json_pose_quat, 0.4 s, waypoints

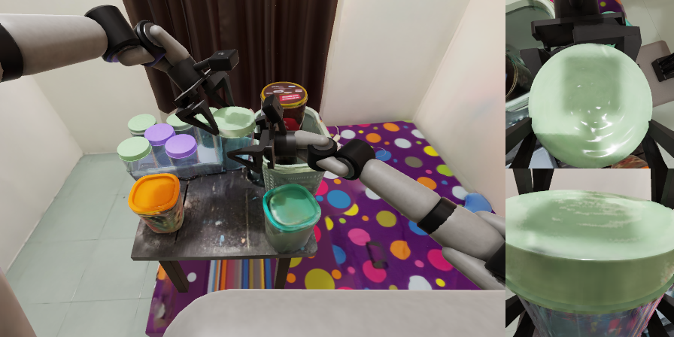R 502 100 251, 18 98 -12, 98 -18 1, 82. L 509 127 312, -19 -58 -79, -95 31 0, 84. Base. Camera 63 58 619, 70 1 -72, 1 -100 -1
{"right": {"position": [0.502, 0.100, 0.251], "rotation": [0.421, -0.573, -0.482, -0.512], "gripper": 0.082}, "left": {"position": [0.509, 0.127, 0.312], "rotation": [0.262, 0.556, -0.766, 0.190], "gripper": 0.084}, "base": [0.000, 0.000, 0.000]}

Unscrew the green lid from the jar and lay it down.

{"right": {"position": [0.500, 0.100, 0.249], "rotation": [0.352, -0.635, -0.399, -0.560], "gripper": 0.041}, "left": {"position": [0.500, 0.125, 0.318], "rotation": [0.232, 0.664, -0.674, 0.225], "gripper": 0.044}}
